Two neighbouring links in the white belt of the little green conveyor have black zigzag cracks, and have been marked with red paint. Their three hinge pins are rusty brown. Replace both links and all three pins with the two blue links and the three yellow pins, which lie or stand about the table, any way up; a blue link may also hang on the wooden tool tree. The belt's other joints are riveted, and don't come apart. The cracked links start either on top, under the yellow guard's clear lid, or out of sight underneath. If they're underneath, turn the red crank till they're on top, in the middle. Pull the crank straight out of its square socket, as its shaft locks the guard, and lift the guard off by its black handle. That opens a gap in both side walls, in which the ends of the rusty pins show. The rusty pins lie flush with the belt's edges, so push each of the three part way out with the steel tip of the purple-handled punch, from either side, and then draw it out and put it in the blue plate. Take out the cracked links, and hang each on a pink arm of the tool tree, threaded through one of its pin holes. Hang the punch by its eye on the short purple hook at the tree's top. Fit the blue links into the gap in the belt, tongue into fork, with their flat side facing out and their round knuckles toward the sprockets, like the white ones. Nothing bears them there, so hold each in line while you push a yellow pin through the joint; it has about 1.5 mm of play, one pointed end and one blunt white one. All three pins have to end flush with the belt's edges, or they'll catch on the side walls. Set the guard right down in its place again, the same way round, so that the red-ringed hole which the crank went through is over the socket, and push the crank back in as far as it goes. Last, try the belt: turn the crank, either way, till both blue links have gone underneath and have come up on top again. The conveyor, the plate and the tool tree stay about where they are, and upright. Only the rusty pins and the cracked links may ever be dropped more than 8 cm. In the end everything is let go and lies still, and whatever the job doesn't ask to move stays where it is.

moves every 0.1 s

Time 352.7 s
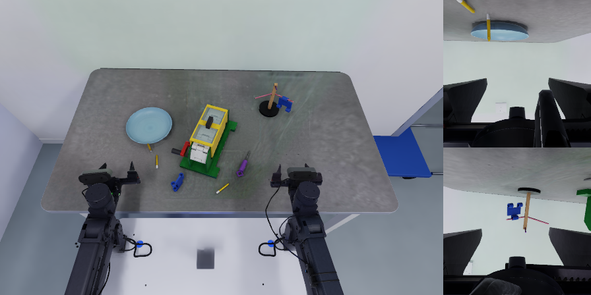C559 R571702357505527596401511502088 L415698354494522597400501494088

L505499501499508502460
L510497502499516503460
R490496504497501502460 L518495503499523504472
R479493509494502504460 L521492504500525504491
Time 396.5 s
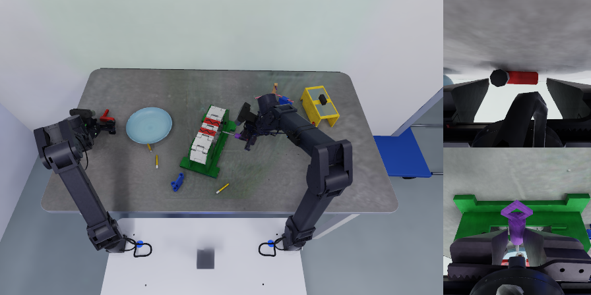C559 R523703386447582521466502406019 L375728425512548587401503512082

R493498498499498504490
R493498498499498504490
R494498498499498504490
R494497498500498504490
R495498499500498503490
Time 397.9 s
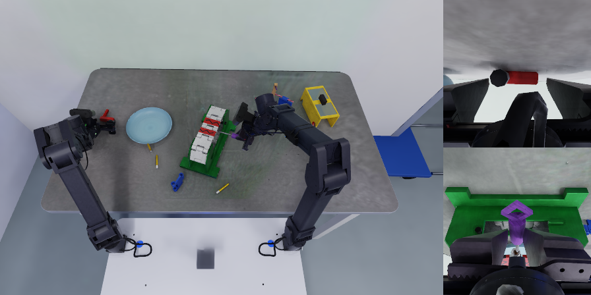C559 R520702386443580519469500405019 L375728425512548587401503512082

R494500503
R495501502
R495501502
R495501503
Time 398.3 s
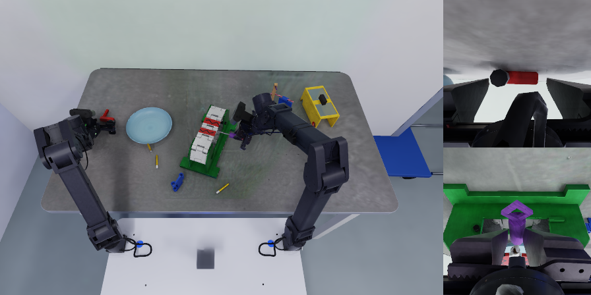C559 R518702386443580519469500405019 L375728425512548587401503512082

R495500503
R494499503
R492499504
R493500503
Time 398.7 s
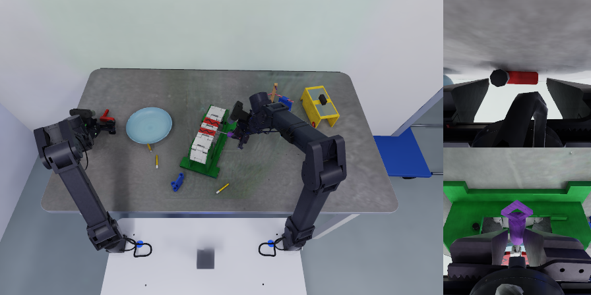C559 R516703387444580519468500405019 L375728425512548587401503512082

R493500502
R493500502
R493499502
R496499501
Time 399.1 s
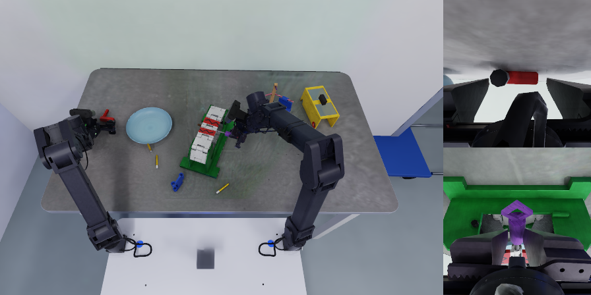C559 R514702388444580519468500405019 L375728425512548587401503512082

hold
hold
hold
hold
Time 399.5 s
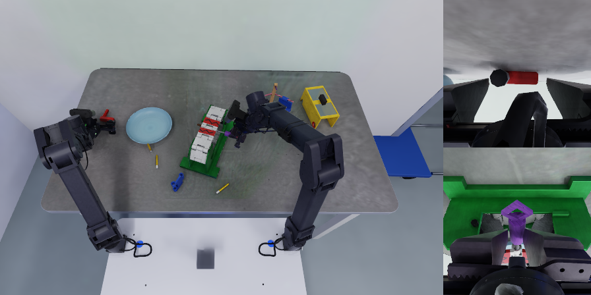C559 R513702388444580519468500405019 L375728425512548587401503512082

hold
hold
R509500497
R518500493
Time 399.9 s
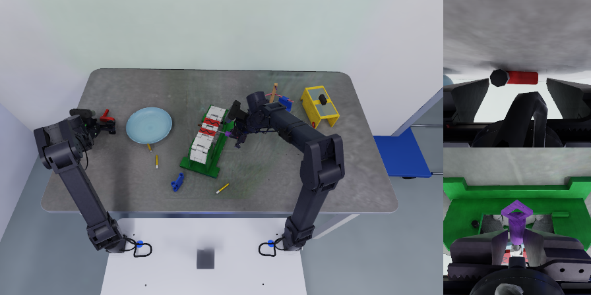C559 R515702387444580520467500406019 L375728425512548587401503512082

R525501490
R526501489
R516500484
R506499478
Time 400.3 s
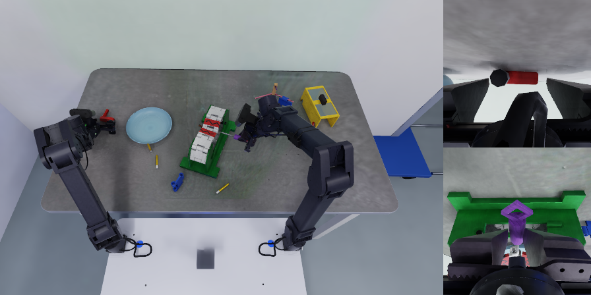C559 R522702383444580520467500406019 L375728425512548587401503512082

R498499477
R496499482
R497500486
R499500491
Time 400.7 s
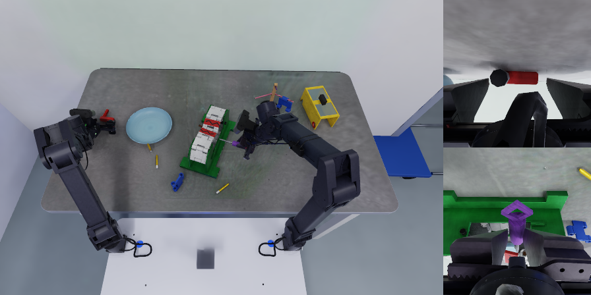C559 R520701376443580519469500405019 L375728425512548587401503512082

R499501495
R498501497
R497501496
R497501496
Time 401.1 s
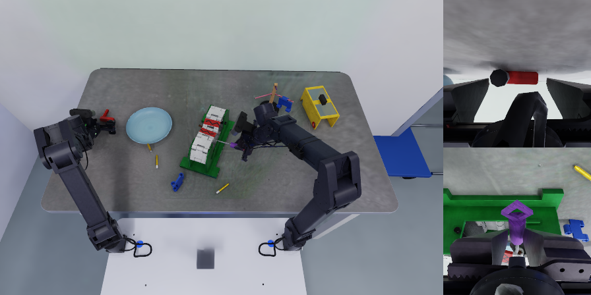C559 R518701374443580519469500405019 L375728425512548587401503512082

R496501497
R498501498
hold
R503501500
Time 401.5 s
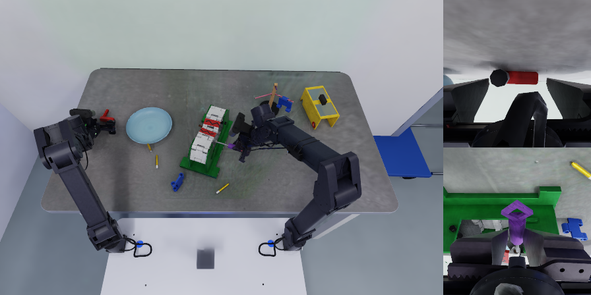C559 R516701373443580519469500405019 L375728425512548587401503512082

R503501500
R503501500
R503501501
R502501501
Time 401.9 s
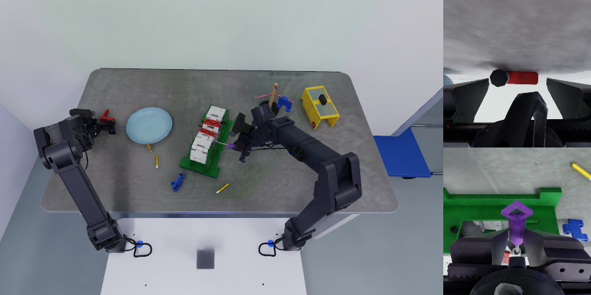C559 R517701373443580519468500405019 L375728425512548587401503512082

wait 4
R498501501
R495502503
R495502503
R493500503
R492499503
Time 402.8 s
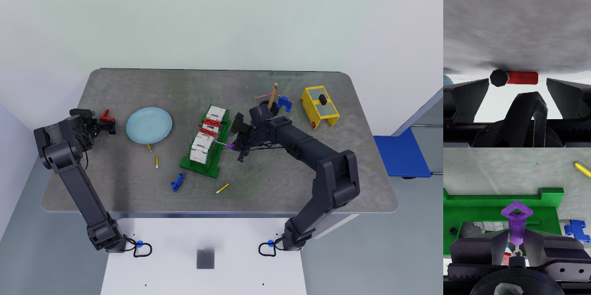C559 R516702374444581519468500405019 L375728425512548587401503512082

R493499503
R493499503
R492499503
R493499503
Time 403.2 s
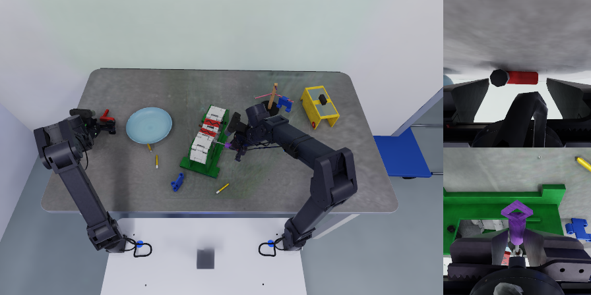C559 R513703375444581519468500405019 L375728425512548587401503512082

R492498503
R491498503
R492498503
R492498503
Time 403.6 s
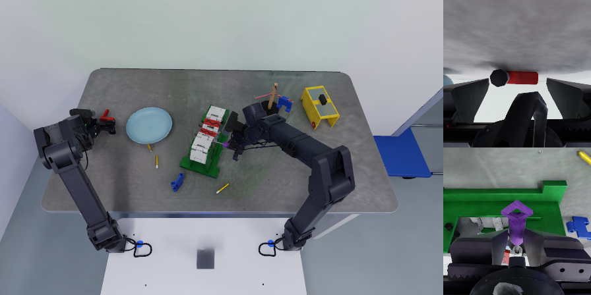C559 R511703375444581519468500405019 L375728425512548587401503512082

R491498504
R492498503
R495499502
R497498501
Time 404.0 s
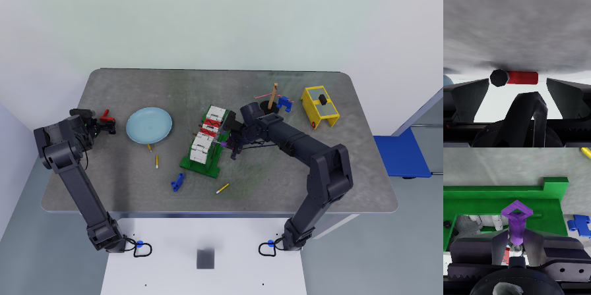C559 R510703376444581519468500405019 L375728425512548587401503512082

R497498501
R497499501
R497499501
R498499501
R498499501
hold
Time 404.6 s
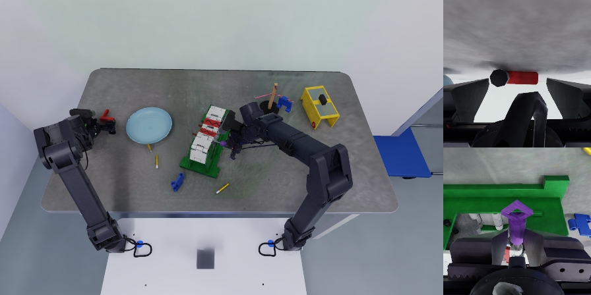C559 R509702376444581519468500405019 L375728425512548587401503512082

hold
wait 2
R510500496
R520500492
R527500490
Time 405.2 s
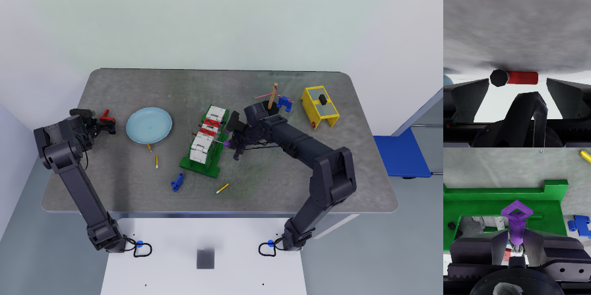C559 R513702375444580520467501406019 L375728425512548587401503512082

R528501489
R523502500
R518501512
R514500520
